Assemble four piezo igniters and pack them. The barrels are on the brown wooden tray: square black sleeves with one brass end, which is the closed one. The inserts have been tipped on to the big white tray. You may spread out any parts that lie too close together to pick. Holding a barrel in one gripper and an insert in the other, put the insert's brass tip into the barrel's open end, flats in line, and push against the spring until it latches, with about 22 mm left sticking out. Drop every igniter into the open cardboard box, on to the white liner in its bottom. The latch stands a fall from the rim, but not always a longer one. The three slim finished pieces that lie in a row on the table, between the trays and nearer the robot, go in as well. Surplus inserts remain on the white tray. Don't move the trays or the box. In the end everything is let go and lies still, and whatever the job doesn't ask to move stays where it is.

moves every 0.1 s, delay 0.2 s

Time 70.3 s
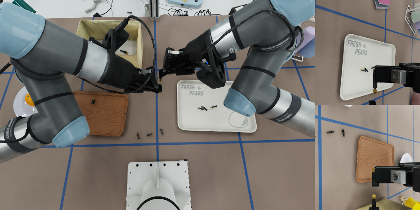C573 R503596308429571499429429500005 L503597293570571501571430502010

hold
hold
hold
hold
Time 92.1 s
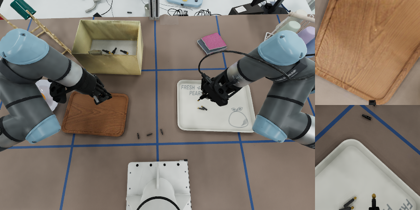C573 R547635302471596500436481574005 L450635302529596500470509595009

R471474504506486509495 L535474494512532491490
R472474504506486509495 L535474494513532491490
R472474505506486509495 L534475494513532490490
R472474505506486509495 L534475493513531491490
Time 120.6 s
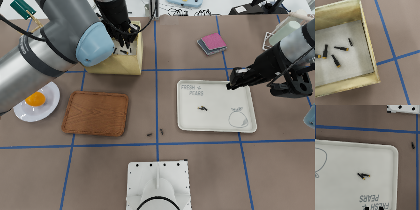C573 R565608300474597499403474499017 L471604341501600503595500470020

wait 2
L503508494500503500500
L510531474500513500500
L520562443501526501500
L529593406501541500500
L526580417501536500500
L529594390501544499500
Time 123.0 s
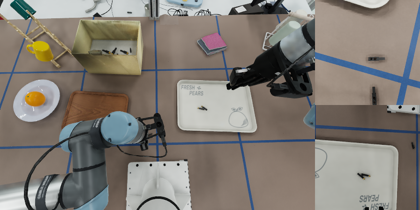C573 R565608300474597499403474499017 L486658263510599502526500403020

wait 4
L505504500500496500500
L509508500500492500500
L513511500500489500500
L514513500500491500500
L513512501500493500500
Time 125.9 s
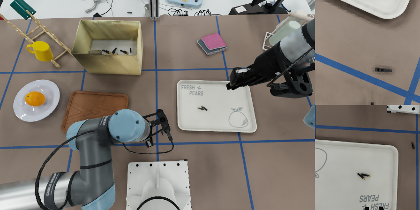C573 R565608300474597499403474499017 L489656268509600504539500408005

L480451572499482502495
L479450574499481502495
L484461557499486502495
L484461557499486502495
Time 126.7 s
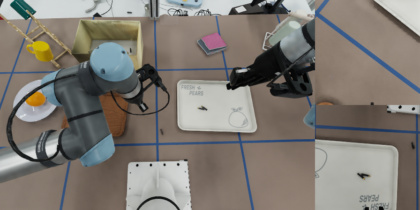C573 R565608300474597499403474499017 L481635299505600504562500421005

L478451574498481502495
L483462557499486501495
L483462557498486501495
L483461558498485501495
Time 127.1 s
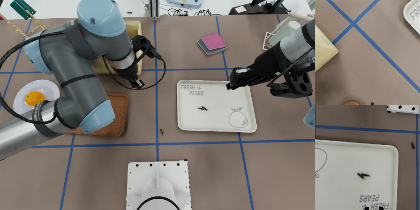C573 R565608300474597499403474499017 L476624316503600502573500431005

L481458564498484502495
L480454569498482502495
L482458562498484502495
L484464554498486501495
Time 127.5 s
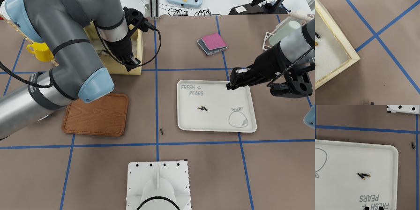C573 R565608300474597499403474499017 L472615330501600501581500441005

L488474537499491501495
L492483524499494500495
L495490513500497500495
L497495507
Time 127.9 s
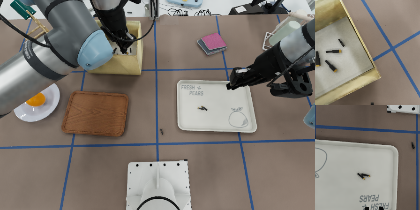C573 R565608300474597499403474499017 L468608342500600500586500450005

L498497503
L499498502
hold
hold
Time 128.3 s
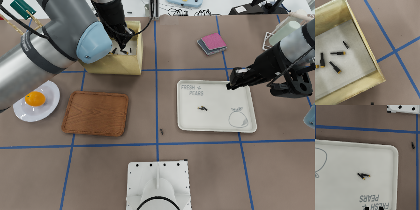C573 R565608300474597499403474499017 L467607343500600500587500451005

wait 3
L500507506
L497522524
L493541546
L486557564
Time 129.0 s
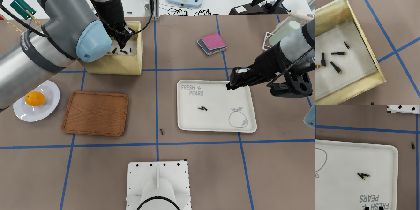C573 R565608300474597499403474499017 L467607344500600500587500451005

L480564570
L480557561
L484541543
L489525526
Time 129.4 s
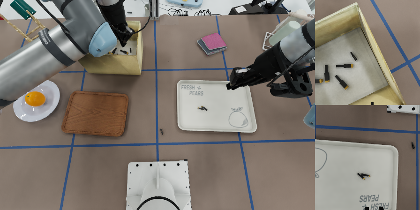C573 R565608300474597499403474499017 L464620359500600500587500451005

L494513514
L497506507
L499503503
L500501502
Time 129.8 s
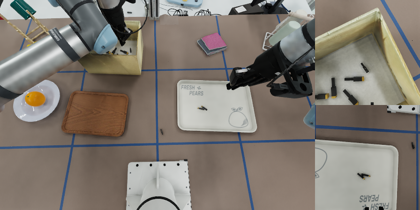C573 R565608300474597499403474499017 L461627365500600500587500451005

hold
hold
hold
hold
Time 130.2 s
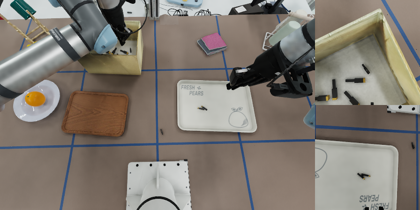C573 R565608300474597499403474499017 L461627366500600500587500451005

hold
L500500499500500500515
L500499499500500500515
L500498499500500500515
L500497499500500500515
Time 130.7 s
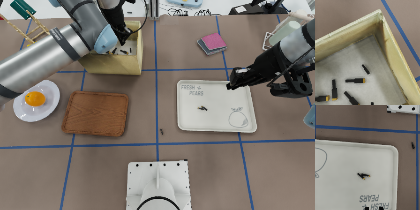C573 R565608300474597499403474499017 L461627366500600500587500451005

L503490491500504500506
L507483483500508500500
L514469467501515500500
L520458452501522500500
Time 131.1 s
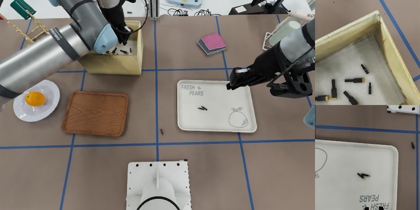C573 R565608300474597499403474499017 L462625365501600500586500449020

L525449440501527499500
L528443434501531499500
L521456448501524499500
L518462455501521499500
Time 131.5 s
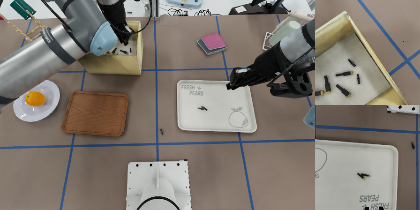C573 R565608300474597499403474499017 L467614354501600501575500434020

L515469461501518499500
L511478472500513500500
L507486481500508500500
L503493489500505500500
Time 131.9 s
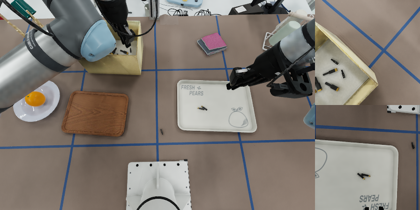C573 R565608300474597499403474499017 L472604343503600502562500422020

L502497494
L501499496
L501501497
L500502498
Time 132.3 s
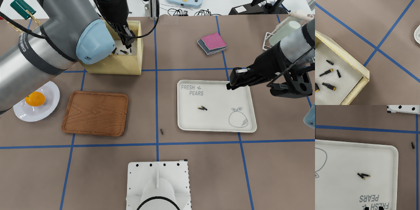C573 R565608300474597499403474499017 L473602341503600502559500419020

L499502499
hold
hold
hold
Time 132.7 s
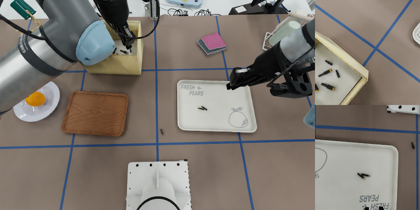C573 R565608300474597499403474499017 L473602340503600502559500419020

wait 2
L501501500
L504505497500504500500
L507511492499509500500
L512519485499516500500
L516526479498523500500
L521533472498529500500
L525540465498535500500
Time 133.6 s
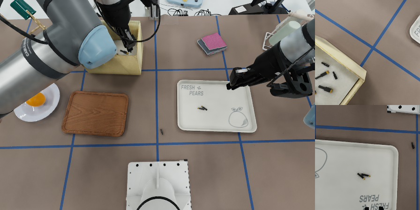C573 R565608300474597499403474499017 L475605338503600501552499414020

L528546459498540499500
L530550452497545499500
L532553446497549498500
L533556441497552498500
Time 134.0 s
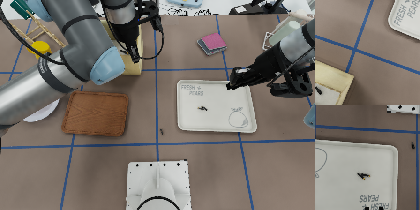C573 R565608300474597499403474499017 L481615329503600498524498403020

L534557436497554497500
L533558433497555496500
L532557430497555496500
L531555428497555495500
